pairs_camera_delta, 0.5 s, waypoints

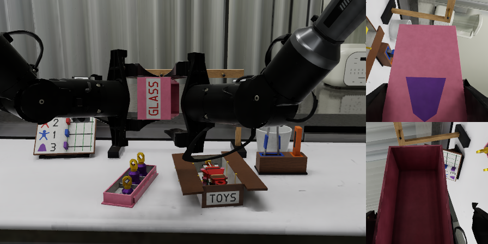R -20 -34 593, -58 -6 81, -1 100 6, 88. L -57 -42 606, 68 -5 73, 0 -100 -6, 65. Camera 323, 0 -97 -25

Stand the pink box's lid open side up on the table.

R: position x=-1 y=-7 z=+1 rotation rx=+1.0 ry=+0.2 rz=+0.7 grip=+1 | L: position x=+0 y=+0 z=+0 rotation rx=-0.4 ry=+0.1 rz=+0.0 grip=-4
